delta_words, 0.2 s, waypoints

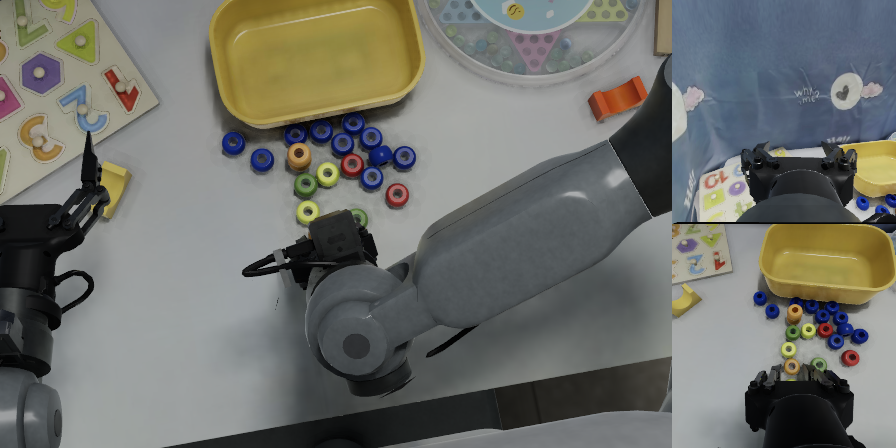R -17 1060 181, -14 91 40, 94 0 34, 38. L -285 868 243, -4 28 96, 100 1 3, 89. Camera 1080, 0 98 18, 100 0 0

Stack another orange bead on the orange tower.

R down 5 away 1 tipaway 0 open 1
